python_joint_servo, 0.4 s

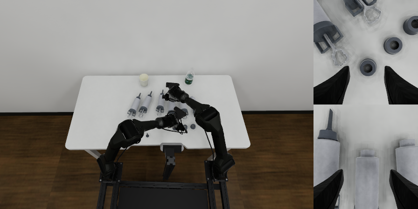R joints 35 130 -101 -17 52 46, 450 -70 76, 32 -4 -95, -9 -100 1, 62. L joints -57 120 -81 18 34 -32, 272 -86 67, 30 -24 -92, -63 -78 -1, 49. Camera -164 45 1079, 50 -1 -87, -1 -100 0
right.servo_j([0.604, 2.262, -1.766, -0.298, 0.915, 0.810])
right.gripper.move(0.062)
left.servo_j([-0.999, 2.089, -1.407, 0.308, 0.600, -0.567])
left.gripper.move(0.049)

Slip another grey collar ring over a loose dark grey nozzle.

right.gripper.move(0.063)
left.servo_j([-0.997, 2.164, -1.355, 0.379, 0.482, -0.647])
left.gripper.move(0.047)
